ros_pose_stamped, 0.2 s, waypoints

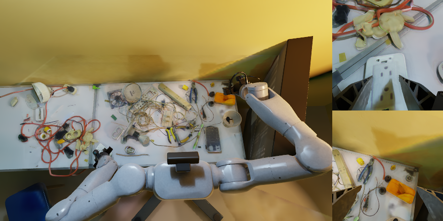R 459 -300 325, 55 15 -82, 25 -97 -1, 82. L 157 468 54, 38 44 -81, 76 -65 0, 39. Camera 7 51 1341, 31 0 -95, -3 -100 -2
right_pose: {position: {x: 0.4585, y: -0.2996, z: 0.3247}, orientation: {x: -0.948, y: -0.119, z: -0.293, w: 0.042}}
right_gripper: {position: 0.0820}
left_pose: {position: {x: 0.1573, y: 0.4681, z: 0.0540}, orientation: {x: -0.864, y: -0.401, z: -0.277, w: 0.127}}
left_gripper: {position: 0.0388}

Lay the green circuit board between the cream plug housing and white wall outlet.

left_pose: {position: {x: 0.1573, y: 0.4681, z: 0.0600}, orientation: {x: -0.864, y: -0.402, z: -0.277, w: 0.125}}
left_gripper: {position: 0.0330}
